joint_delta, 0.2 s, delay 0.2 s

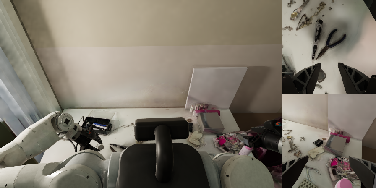R joints -145 -61 169 -130 36 44 62, 252 -405 245, 76 30 -58, 38 -93 1, 80. L joints 124 -4 -104 -110 -19 -5 -60, 302 269 76, 5 -53 -85, -97 18 -16, 34. Camera -191 43 876, 75 1 -67, -1 -100 -1

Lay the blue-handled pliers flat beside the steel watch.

L604736503519426427621499
